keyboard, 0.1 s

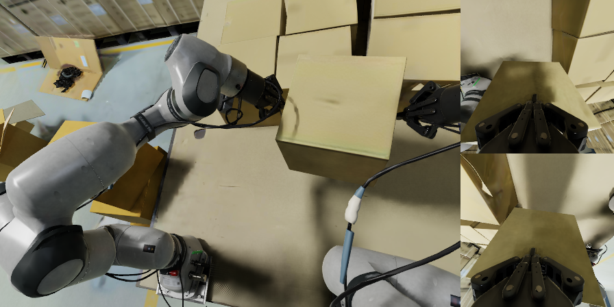R 212 654 350, -59 74 34, -30 19 -94, 0. L -53 652 435, 57 82 -2, 24 -14 96, 0. Camera 1038, -29 86 41, 95 32 0

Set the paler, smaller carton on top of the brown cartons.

R> a8 r14 w3 x1 L> a8 r14 w2 x1
